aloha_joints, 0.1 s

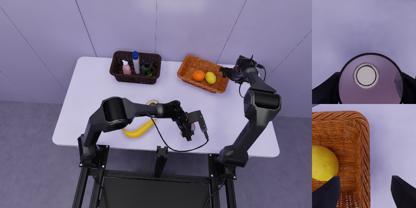R joints -6 108 -78 -7 41 19, 449 -371 131, 39 -10 -92, -37 -93 -6, 62. L joints -68 118 -79 -9 33 11, 157 -139 86, 11 -36 -93, -96 -26 -1, 67. Camera -185 19 953, 47 1 -88, 7 -100 2
[-1.194, 2.067, -1.386, -0.155, 0.568, 0.186, 0.67, -0.110, 1.885, -1.367, -0.119, 0.710, 0.325, 0.62]

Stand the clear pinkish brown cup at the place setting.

[-1.202, 2.080, -1.390, -0.165, 0.544, 0.181, 0.27, -0.110, 1.885, -1.367, -0.119, 0.710, 0.325, 0.62]
